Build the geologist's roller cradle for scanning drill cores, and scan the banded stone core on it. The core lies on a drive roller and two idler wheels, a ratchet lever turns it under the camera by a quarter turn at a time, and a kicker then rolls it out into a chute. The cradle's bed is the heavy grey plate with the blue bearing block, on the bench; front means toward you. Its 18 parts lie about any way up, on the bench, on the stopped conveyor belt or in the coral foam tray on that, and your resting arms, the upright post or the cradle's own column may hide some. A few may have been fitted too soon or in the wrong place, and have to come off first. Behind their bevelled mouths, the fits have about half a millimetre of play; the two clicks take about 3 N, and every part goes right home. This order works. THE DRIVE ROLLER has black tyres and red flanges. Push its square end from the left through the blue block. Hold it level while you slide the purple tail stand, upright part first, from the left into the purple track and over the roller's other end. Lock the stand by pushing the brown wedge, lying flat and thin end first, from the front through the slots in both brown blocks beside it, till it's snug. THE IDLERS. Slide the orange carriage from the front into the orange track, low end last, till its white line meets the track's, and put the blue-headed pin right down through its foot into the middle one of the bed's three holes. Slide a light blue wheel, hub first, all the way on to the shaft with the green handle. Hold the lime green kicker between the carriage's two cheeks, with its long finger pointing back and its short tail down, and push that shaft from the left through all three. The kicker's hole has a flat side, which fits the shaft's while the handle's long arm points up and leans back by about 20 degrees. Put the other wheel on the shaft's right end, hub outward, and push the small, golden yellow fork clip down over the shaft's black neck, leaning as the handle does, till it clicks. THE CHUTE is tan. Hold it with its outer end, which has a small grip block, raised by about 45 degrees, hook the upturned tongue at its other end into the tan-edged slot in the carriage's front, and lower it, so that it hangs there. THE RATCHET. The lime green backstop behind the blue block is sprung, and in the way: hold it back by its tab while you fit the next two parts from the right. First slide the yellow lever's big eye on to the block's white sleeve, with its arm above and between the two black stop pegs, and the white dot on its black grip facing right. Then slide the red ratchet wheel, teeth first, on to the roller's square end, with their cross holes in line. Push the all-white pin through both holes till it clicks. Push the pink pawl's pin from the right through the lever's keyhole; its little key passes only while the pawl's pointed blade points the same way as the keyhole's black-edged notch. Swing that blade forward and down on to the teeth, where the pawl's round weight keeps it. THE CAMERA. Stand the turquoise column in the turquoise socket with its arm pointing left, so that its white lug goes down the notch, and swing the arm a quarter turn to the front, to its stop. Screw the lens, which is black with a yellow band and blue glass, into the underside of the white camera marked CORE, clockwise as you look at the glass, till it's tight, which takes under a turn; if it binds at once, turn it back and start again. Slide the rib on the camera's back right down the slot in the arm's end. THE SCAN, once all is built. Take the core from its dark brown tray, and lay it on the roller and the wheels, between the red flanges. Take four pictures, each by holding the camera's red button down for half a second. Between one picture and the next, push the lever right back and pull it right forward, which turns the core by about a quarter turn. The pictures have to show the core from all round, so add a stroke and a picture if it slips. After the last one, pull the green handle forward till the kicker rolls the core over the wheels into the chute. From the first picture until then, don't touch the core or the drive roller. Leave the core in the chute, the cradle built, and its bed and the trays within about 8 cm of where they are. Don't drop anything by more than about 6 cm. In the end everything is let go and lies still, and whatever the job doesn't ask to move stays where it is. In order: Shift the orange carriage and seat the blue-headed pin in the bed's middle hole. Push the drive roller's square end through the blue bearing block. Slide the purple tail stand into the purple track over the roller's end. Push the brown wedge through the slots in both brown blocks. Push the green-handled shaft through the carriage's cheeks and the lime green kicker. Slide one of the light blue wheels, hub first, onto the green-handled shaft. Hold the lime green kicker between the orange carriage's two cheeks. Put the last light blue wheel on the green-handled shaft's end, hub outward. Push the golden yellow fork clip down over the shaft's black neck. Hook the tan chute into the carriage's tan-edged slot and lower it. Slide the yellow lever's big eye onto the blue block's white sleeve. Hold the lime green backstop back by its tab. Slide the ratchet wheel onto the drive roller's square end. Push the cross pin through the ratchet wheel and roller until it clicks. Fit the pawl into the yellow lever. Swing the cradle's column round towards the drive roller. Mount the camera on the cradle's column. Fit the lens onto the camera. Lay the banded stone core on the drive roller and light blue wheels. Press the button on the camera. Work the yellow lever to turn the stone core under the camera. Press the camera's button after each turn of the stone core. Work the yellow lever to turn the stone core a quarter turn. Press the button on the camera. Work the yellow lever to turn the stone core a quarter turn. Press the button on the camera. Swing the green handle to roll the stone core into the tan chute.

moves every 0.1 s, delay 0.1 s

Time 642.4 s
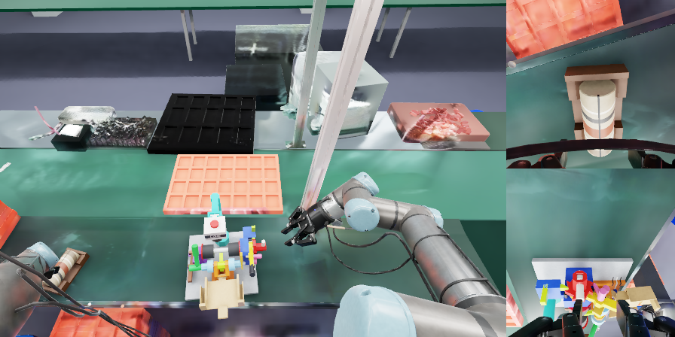C547 R527703362431570483517493402041 L330721346515586549404499530068

L497501500
hold
hold
hold
hold
